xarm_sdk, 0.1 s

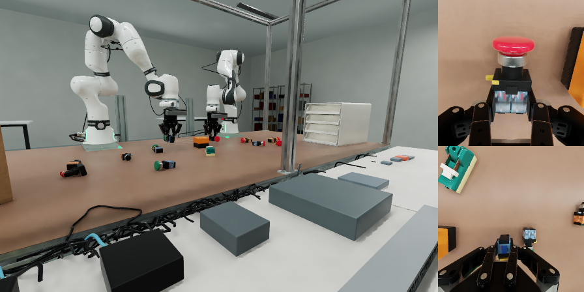R 331 -213 72, 1 -2 -100, -1 -100 2, 30. L 296 110 51, -1 0 -100, -2 -100 0, 36. Camera 1474 -734 245, -78 60 -17, 61 80 1
right.set_servo_cartesian([331.0, -213.0, 71.9, 178.8, -0.6, -0.7])
right.set_gripper_position(284)
left.set_servo_cartesian([295.6, 110.3, 50.6, 179.8, 0.3, -1.3])
left.set_gripper_position(340)

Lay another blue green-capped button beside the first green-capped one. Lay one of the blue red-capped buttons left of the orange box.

right.set_servo_cartesian([339.8, -199.7, 31.3, 180.2, 0.1, -0.8])
right.set_gripper_position(3)
left.set_servo_cartesian([302.2, 98.9, 25.7, 179.6, -0.3, -0.2])
left.set_gripper_position(2)
